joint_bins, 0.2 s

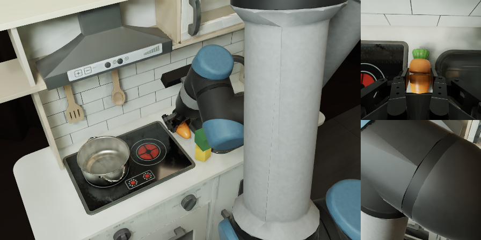R joints -197 -72 143 -184 -82 -17, 476 32 31, 42 1 -91, 3 -100 0, 34. Camera -111 376 671, 64 -37 -68, -50 -86 0

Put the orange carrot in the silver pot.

130 106 131 146 127 130 1
